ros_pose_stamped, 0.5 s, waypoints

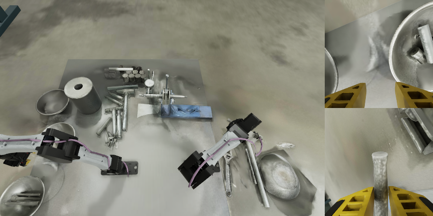R 172 -423 163, 51 -43 -74, -58 46 -67, 17. L 34 631 162, 16 9 -98, 94 -31 12, 31. Camera -193 20 969, 52 -3 -85, -3 -100 2
right_pose: {position: {x: 0.1716, y: -0.4226, z: 0.1633}, orientation: {x: -0.403, y: 0.843, z: -0.326, w: 0.147}}
right_gripper: {position: 0.0165}
left_pose: {position: {x: 0.0344, y: 0.6311, z: 0.1615}, orientation: {x: 0.805, y: 0.587, z: 0.089, w: 0.010}}
left_gripper: {position: 0.0314}

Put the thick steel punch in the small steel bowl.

right_pose: {position: {x: 0.2618, y: -0.2771, z: 0.2129}, orientation: {x: -0.728, y: 0.488, z: -0.380, w: 0.295}}
right_gripper: {position: 0.0000}
left_pose: {position: {x: 0.1882, y: 0.5621, z: 0.2086}, orientation: {x: 0.860, y: 0.442, z: 0.248, w: 0.056}}
left_gripper: {position: 0.0379}
